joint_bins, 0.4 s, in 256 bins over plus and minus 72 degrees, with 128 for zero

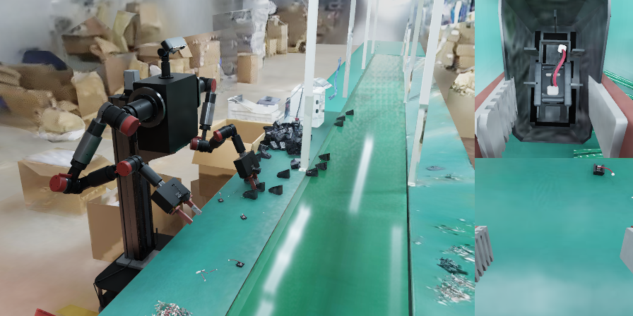R joints 65 -69 -69 -136 27 63 1, 313 -414 110, 79 -2 -61, -1 -100 3, 70. L joints -89 -114 145 -103 35 102 -35, 391 106 27, 43 -4 -90, -11 -99 -1, 35. Camera 940 -1678 849, -32 88 -34, 94 34 0

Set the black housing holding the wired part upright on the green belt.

128 128 128 128 128 128 128 255 104 120 110 138 118 133 137 0
